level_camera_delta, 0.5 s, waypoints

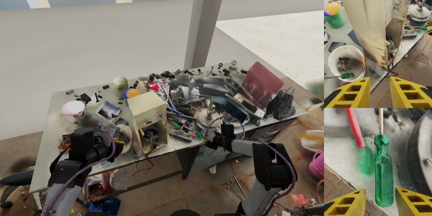R 299 836 498, -37 74 56, 50 -36 79, 36. L -174 584 327, 41 58 70, 88 -7 -46, 24. Camera 856, 2 74 67, 100 -2 0

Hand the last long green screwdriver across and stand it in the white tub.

R496499509503500499499 L500500500500500500501
